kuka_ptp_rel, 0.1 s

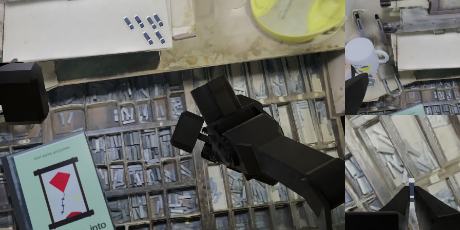R joints 25 113 55 -19 4 49, 330 -90 -57, 24 3 -97, -40 -91 -13, 3. L joints -1 70 74 -45 1 -1, 349 224 276, 76 -2 -65, -1 -100 2, 86. Camera 98 12 797, 33 -2 -94, -5 -100 0

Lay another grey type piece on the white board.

R: PTP_REL {A1 0.89, A2 -1.22, A3 2.73, A4 -0.82, A5 -0.13, A6 -4.88}
R: GRIP(0.0)
